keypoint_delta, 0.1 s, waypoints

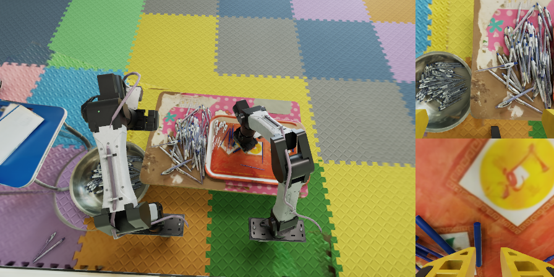R 158 946 455, 0 100 -1, 55 -1 -84, 19. L -222 667 416, 4 88 48, 100 -1 -5, 94. Camera 984, 1 89 46, 100 -1 0

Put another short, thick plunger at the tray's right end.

R495525509497500503502500496 L500500500500500500500500500
